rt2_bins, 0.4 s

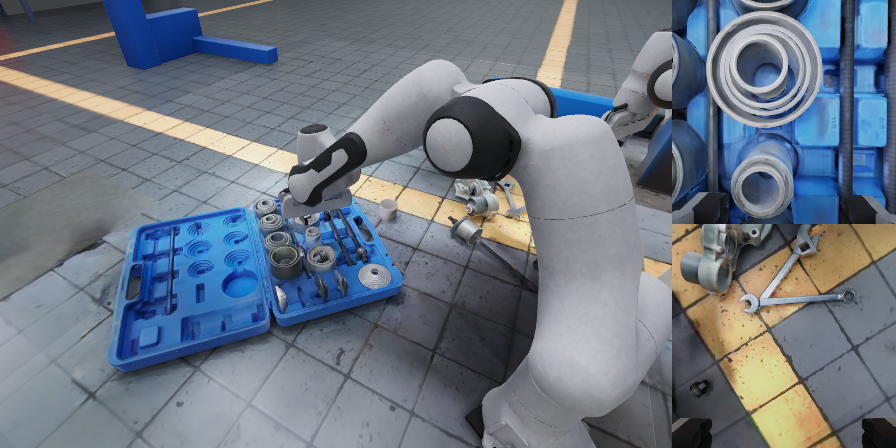R 329 -306 312, -1 1 -100, -1 -100 -1, 78. L 644 436 122, 0 1 -100, -18 -98 -1, 60. Camera -43 746 759, 66 -36 -66, -48 -88 0

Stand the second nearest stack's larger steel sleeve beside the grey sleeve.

0 128 128 128 128 128 128 0 127 136 128 128 128 128 53
